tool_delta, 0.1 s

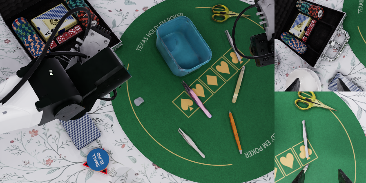R 329 798 428, -6 90 43, 96 -6 27, 49. L -90 730 322, -9 79 60, 87 36 -34, 53. Camera 879, 5 93 36, 100 -5 0

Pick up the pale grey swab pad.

R502489501502480496495 L503537495489486510495
